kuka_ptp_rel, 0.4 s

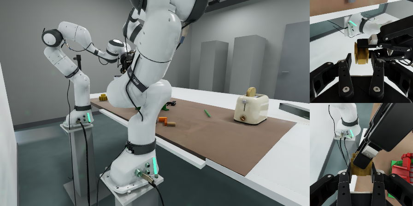R joints 73 -42 -19 -151 27 139 -58, 186 4 295, -18 66 -73, 98 21 -6, 37. L joints -15 -40 -19 -146 -70 93 -8, 182 26 310, -41 -74 -54, 16 -64 75, 44. Camera -346 -914 327, 62 75 -22, 77 -64 0

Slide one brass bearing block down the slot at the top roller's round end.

R: GRIP(0.0)
L: PTP_REL {A1 -0.16, A2 -0.03, A3 -0.16, A4 -0.15, A5 -0.16, A6 0.29, A7 0.00}
L: GRIP(45.2)
